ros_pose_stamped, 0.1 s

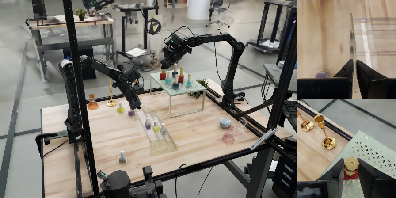R 225 -122 236, 55 43 -72, 61 -79 -1, 17. L 68 99 84, -5 -49 -87, -100 8 1, 4. Camera -1062 483 789, 82 -32 -48, -37 -93 0
right_pose: {position: {x: 0.2250, y: -0.1223, z: 0.2358}, orientation: {x: -0.878, y: -0.297, z: -0.354, w: 0.124}}
right_gripper: {position: 0.0170}
left_pose: {position: {x: 0.0680, y: 0.0986, z: 0.0837}, orientation: {x: 0.657, y: -0.709, z: 0.170, w: 0.192}}
left_gripper: {position: 0.0037}

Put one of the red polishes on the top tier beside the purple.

right_pose: {position: {x: 0.2251, y: -0.1221, z: 0.2414}, orientation: {x: -0.878, y: -0.297, z: -0.354, w: 0.124}}
right_gripper: {position: 0.0000}
left_gripper: {position: 0.0000}
